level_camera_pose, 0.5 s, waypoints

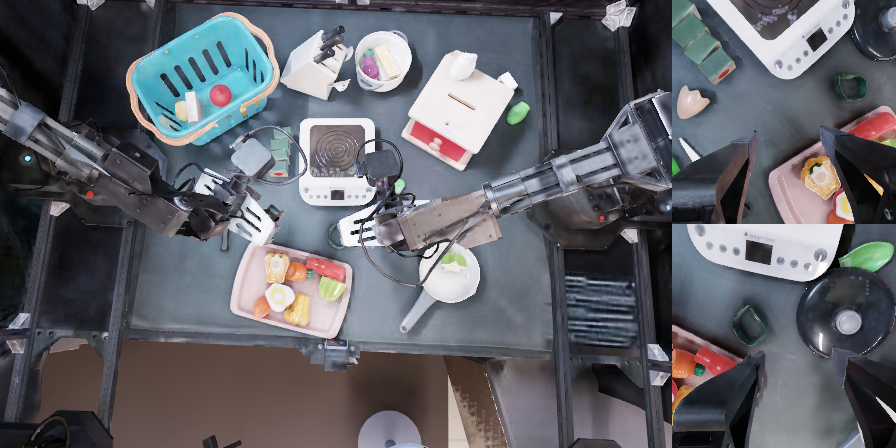R 64 758 150, -15 96 25, 97 9 23, 49. L -120 736 179, 41 86 29, 76 -15 -63, 49. Camera 866, 0 98 19, 100 0 0
R516690288485596525597509523049 L470684295541586529576485437049

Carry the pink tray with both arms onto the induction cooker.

R510687268491598518599509505047 L462683278529591528586488450047
